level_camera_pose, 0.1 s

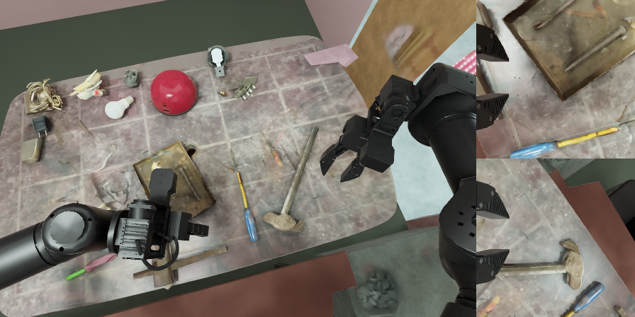R 254 655 197, -13 95 -30, -92 0 39, 42. L -122 694 52, 14 99 0, 99 -14 -7, 44. Camera 774, 0 94 34, 100 0 0
R563664299487595470408500539042 L470673263514599500599486493044

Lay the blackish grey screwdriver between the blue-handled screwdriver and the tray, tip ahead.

R563664299487595470408500539043 L463673263514599501598487488045
